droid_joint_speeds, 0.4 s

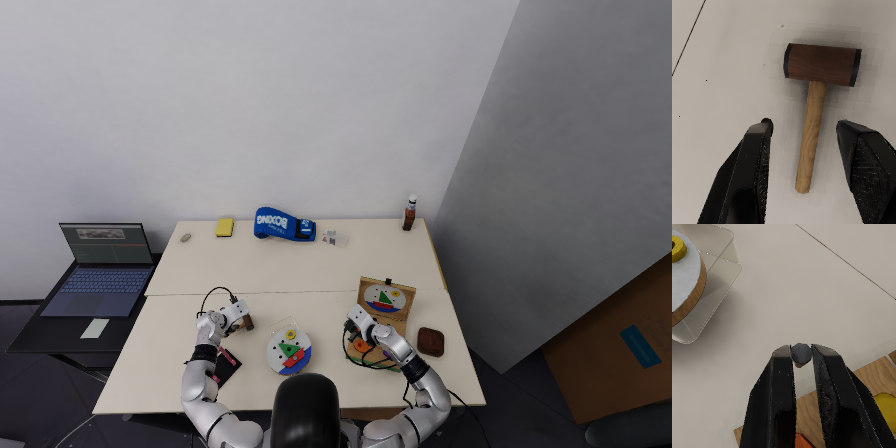R joints -45 -60 26 -14 59 51 18, 340 -93 125, 52 62 -59, 76 -64 0, 11. L joints -60 60 -46 39 -10 25 -56, 382 296 70, 43 -11 -90, -77 -56 -30, 35. Camera -62 -44 1023, 69 -2 -73, -3 -100 0

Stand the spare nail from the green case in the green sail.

[-0.24, 0.33, 0.07, -0.19, 0.23, 0.34, -0.41, 1.00, 0.00, 0.00, 0.00, 0.00, 0.00, 0.00, 0.00, 0.56]
